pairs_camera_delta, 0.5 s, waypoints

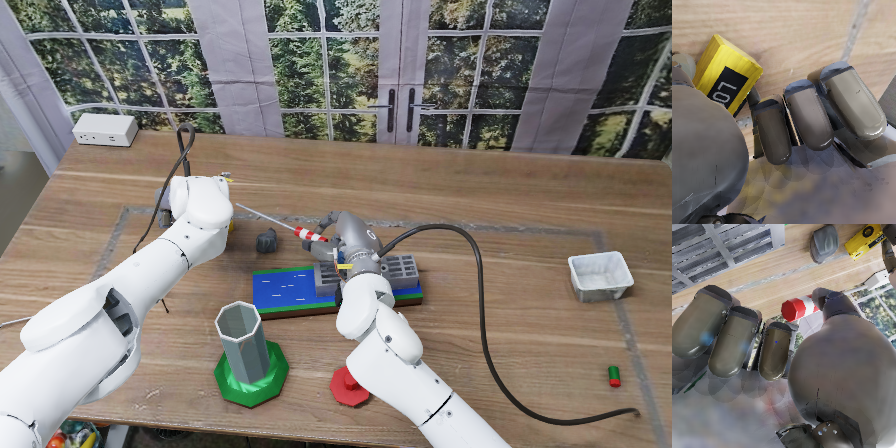R -45 26 967, -64 15 75, -61 50 -62, 13, tips -52 -152 228, -53 -176 230, -27 -144 133, -6 -146 124, 10 -148 125. L -289 31 1095, -12 80 59, -73 -47 50, 53, tips -69 133 225, -69 198 225, -29 150 123, -9 152 120, 9 156 115. Camera 878, 0 -65 -76

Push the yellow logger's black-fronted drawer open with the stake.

R: position x=+0 y=+0 z=+0 grip=-13 thumb thumb_x=+0 thumb_y=+0 thumb_z=+0 index index_x=+0 index_y=+0 index_z=+0 ring ring_x=+0 ring_y=+0 ring_z=+0 | L: position x=-3 y=+1 z=-3 rotation rx=+11.1 ry=+6.1 rz=-5.0 grip=+2 thumb thumb_x=+0 thumb_y=+0 thumb_z=+0
